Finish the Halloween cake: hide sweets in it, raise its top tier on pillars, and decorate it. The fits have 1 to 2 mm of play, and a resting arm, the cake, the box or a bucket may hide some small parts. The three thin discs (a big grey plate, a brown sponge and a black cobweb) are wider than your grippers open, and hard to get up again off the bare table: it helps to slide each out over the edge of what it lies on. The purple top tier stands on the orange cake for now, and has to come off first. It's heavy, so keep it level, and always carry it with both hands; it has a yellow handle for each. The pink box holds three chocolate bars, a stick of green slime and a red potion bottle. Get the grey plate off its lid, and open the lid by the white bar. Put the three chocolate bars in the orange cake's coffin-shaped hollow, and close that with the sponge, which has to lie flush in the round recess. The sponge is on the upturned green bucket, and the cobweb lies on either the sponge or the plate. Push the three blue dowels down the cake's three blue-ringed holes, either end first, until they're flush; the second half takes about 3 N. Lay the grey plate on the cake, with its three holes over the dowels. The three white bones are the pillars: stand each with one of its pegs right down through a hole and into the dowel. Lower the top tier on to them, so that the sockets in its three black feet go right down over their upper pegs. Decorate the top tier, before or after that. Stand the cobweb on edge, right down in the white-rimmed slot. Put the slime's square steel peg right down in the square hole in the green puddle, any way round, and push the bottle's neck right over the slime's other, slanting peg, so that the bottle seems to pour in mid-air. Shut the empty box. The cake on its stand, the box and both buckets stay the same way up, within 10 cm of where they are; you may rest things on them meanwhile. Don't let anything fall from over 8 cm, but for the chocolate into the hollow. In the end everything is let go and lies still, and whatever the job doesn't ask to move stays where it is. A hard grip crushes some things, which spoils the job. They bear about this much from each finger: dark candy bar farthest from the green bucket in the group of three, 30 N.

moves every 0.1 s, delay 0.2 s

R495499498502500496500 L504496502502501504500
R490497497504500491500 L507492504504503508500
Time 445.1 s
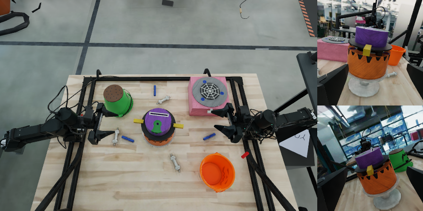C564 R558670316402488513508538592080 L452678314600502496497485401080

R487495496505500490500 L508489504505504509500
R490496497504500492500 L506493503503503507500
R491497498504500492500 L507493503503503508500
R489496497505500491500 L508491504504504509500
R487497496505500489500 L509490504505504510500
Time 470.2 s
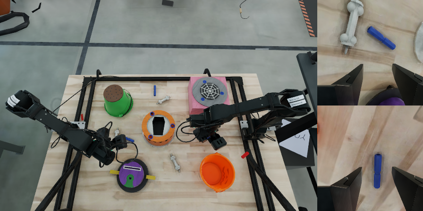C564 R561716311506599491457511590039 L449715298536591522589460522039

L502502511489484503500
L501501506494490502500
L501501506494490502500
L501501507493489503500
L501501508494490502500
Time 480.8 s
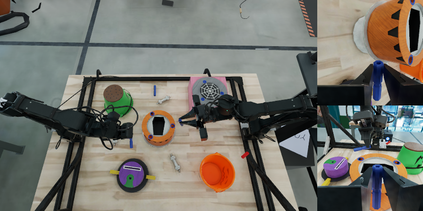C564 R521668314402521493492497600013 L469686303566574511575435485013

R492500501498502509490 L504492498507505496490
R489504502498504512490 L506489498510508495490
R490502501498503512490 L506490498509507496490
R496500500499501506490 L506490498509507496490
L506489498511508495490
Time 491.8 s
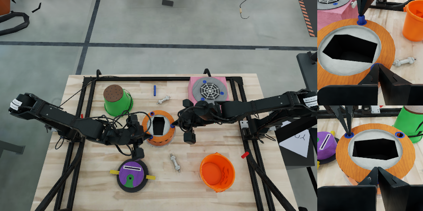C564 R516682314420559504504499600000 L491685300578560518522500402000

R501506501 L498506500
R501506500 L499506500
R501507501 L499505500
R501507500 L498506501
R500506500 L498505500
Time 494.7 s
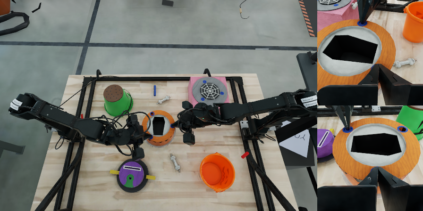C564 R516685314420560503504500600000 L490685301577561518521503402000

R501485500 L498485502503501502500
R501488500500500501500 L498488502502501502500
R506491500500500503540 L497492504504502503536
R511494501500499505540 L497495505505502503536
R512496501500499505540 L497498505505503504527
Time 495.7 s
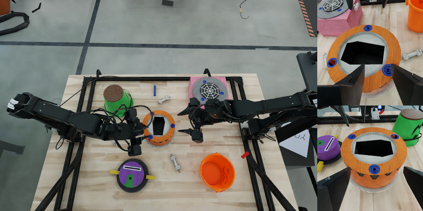C564 R523677315415553503503500600078 L488677304572566521513517402035

R506497501500500502500 L499499502503502502500
R506497501500500503500 L499499503503502502500
R505498500 L499499504503501502500
R505499500500500502500 L499499503502501502500
R505498500 L499499503
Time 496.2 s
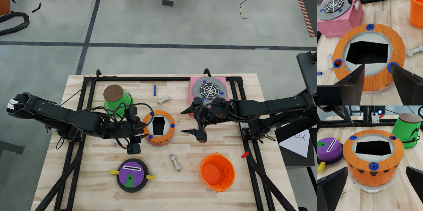C564 R526675315413549502503500600079 L488677306570568523510522403035

R505499500501499501500 L499500503502501502500
R504498500500499502500 L499500503
R505499500 L499499503502501502500
R505499500500500502500 L499500503502501502500
R504497501 L499499503502501501500
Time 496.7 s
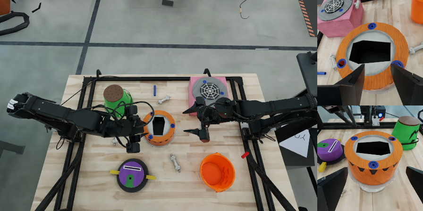C564 R528674315412547502502500600079 L487676307569569523508525403035

R504499500500500501500 L499500502502501501500
R504498500500499502500 L499500502502501502500
R505498501 L499499503502501502500
R503499501 L499499502
L500500501
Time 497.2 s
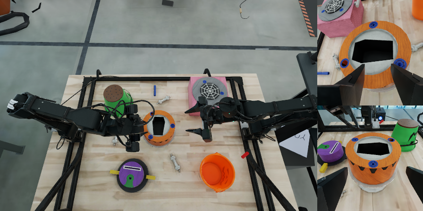C564 R530673315410544501501500600079 L487676308567570524505528404035

hold
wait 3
L500500501501501501500
L501499506504502503500
L503498511507504506500
L504497517510507509500
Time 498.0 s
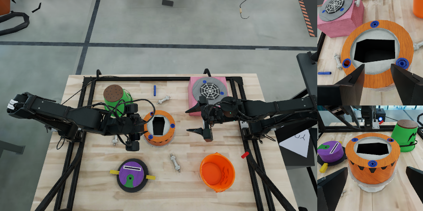C564 R530673315410544501501500600079 L487676310566571525503531405035

L504496522512509511500
L503496526513510513500
L503496529513511515500
L501496532513512516500
L500496532512513517500
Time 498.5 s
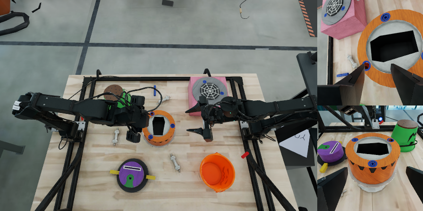C564 R530673315410544501501500600079 L489674321555578530481547414035

L498495532511513516500
L496495531510514515500
L495496529508513514500
L495497524506512513500
L495497520504509511500
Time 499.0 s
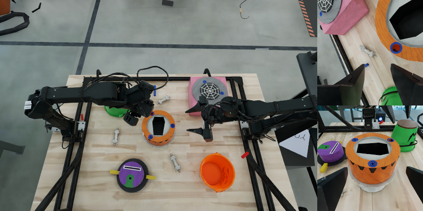C564 R530673315410544501501500600079 L488672337540585533449551431035

L496498515503507508500
L498499510502504504500
L499500504
hold
hold
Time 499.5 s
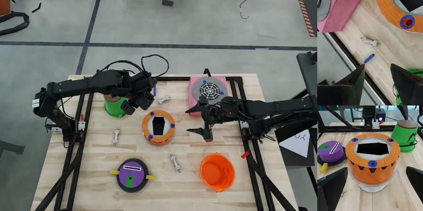C564 R530673315410544501501500600079 L486671343533589532436546439035

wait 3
L501501502500501501500
L505505506501503503500
L508511512502506507500
L511517518503510510500
L513523523503513512500
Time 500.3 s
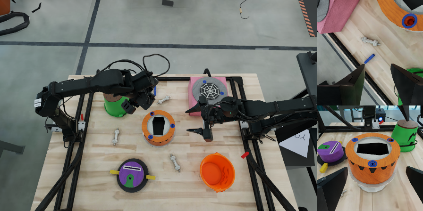C564 R530673315410544501501500600079 L488673345531590532432544442035

L514529527502515514500
L514534531502516515500
L512537533501517515500
L510541534500518515500
L506542534498518514500
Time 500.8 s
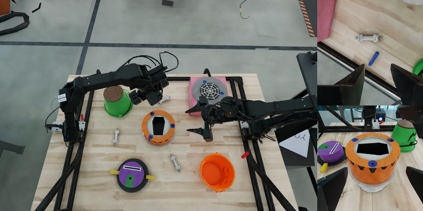C564 R530673315410544501501500600079 L494689359516595528411526463035

L503542532497518513500
L500541530497517511500
L499537526497515510500
L497532522497512508500
L498524515497510505500
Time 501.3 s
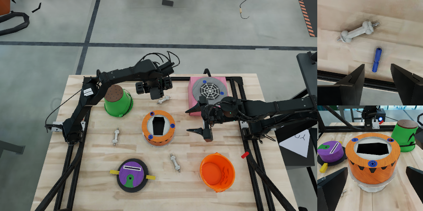C564 R530673315410544501501500600079 L495710375503598519401505491035

L497514509498506503500
L499505504
hold
hold
hold
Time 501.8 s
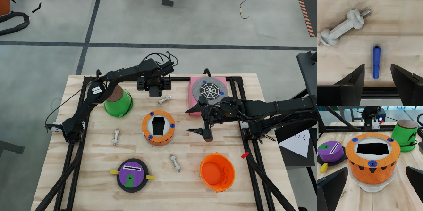C564 R530673315410544501501500600079 L494716379499599515400499500035

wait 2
L500506500500500500495
L500512499500500500495
L499516499
L500516499
L499515499
L500510498
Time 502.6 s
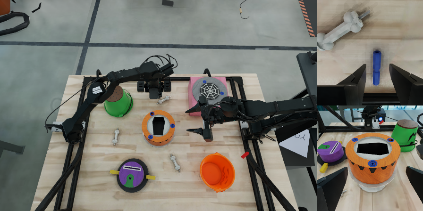C564 R530673315410544501501500600079 L493722378499599515400499500031

L500510499
L501512500
L500512500
L500507500500500500469
L500502500500500500469
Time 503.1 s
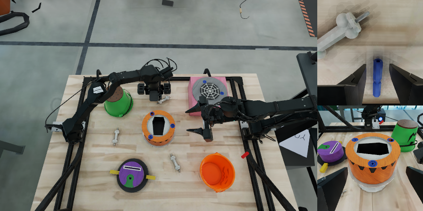C564 R530673315410544501501500600079 L493727378499599516400499500031

L500500500500500500482
L500501499500500501488
L500500499500500500488
L499501500500500500488
L500495499
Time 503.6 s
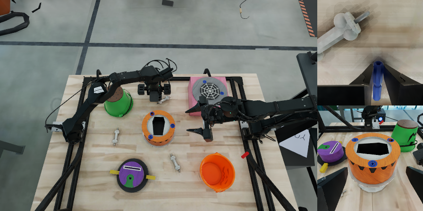C564 R530673315410544501501500600079 L493728378499599516400499500013

L500488500
L500485500
L500488500
L500488500
L500486500
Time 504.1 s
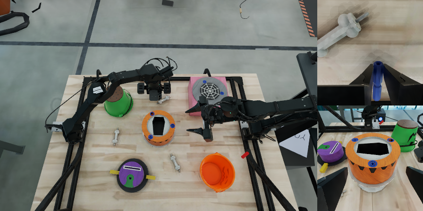C564 R530673315410544501501500600079 L493723378499599515400499500013

L500484499
L500487500
L500494500
L500498500
hold
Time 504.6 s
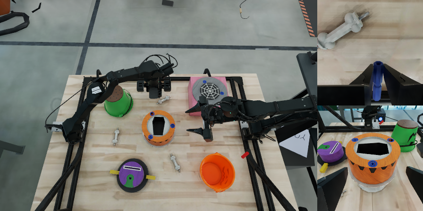C564 R530673315410544501501500600079 L493718378499599515400499500013

hold
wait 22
L501499500
L502495499501497497490
L505490497501493494490
L507486494501490491490
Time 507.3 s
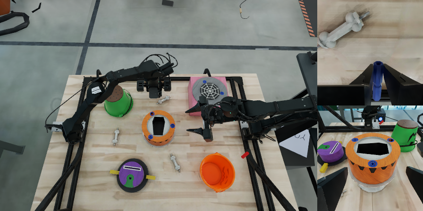C564 R530673315410544501501500600079 L493717378500599516400500500013

L509481493501488488490
L510478491500486486490
L509475489499484484490
L509471487498482482490
L509467484497481479490
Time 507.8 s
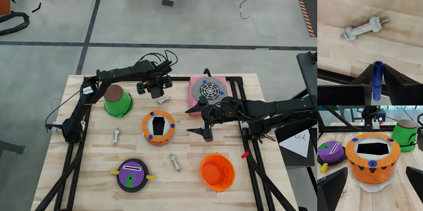C564 R530673315410544501501500600079 L497708374516597520405521477013

L506467482495481478490
L504466481494481477490
L502465479492481477490
L501465477490482476490
L498465477488483475490
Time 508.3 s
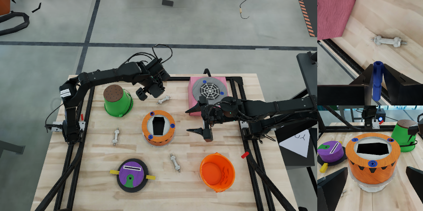C564 R530673315410544501501500600079 L501691366544587524432549446013

L495466477487485476490
L493468476486487476490
L491470476485489477490
L490473476485490479490
L489476478485492481490
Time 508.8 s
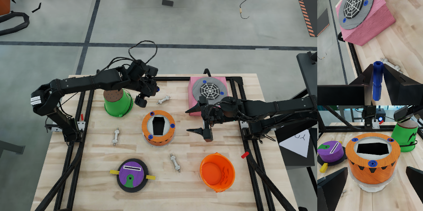C564 R530673315410544501501500600079 L498674354570567523473555421013

L489479480486494483490
L489482482487495484490
L490486485488496487490
L491490487490498490490
L493492491493499493490
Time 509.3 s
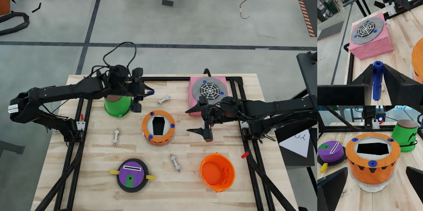C564 R530673315410544501501500600079 L493664344585549519498539408013

L496495495496499496490
L499499497
hold
hold
hold
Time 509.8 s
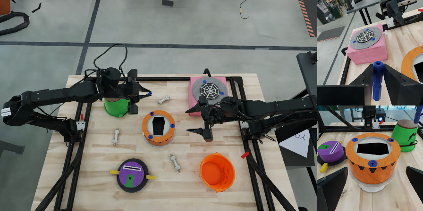C564 R530673315410544501501500600079 L491662342588545517501533405013

hold
L501501500500499499490
L505504496499495496490
L509507492497490493490
L511509487494486489490
L509510484491484486490
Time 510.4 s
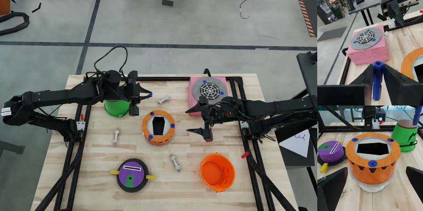C564 R530673315410544501501500600079 L493663340589541522509531405013

L503509481489484483490
L497507480488485482490
L493505481488486482490
L491504486490489485490
L493503491494494491490
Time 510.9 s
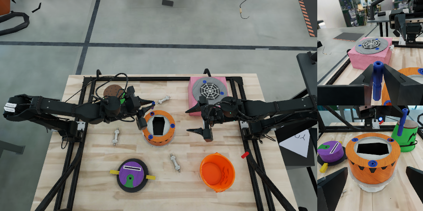C564 R530673315410544501501500600079 L494667331589521541540509409013

L497501497497498496490
hold
hold
hold
hold
